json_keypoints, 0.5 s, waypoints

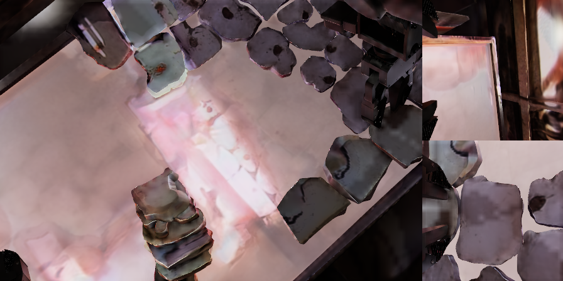R 249 -495 48, -39 11 -91, 5 -99 -13, 37. L 487 228 149, 81 -13 -57, -16 -99 1, 82. Camera 157 14 1157, 23 -20 -95, -65 -76 0
{"right": {"points": [295.5, -507.3, 158.0, 247.3, -466.2, 52.1, 250.0, -522.9, 44.4]}, "left": {"points": [390.1, 244.0, 218.0, 479.2, 177.7, 149.6, 495.1, 278.8, 148.9]}}

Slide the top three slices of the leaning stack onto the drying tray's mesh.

{"right": {"points": [289.2, -503.7, 190.3, 241.0, -462.8, 84.4, 243.5, -519.1, 76.8]}}
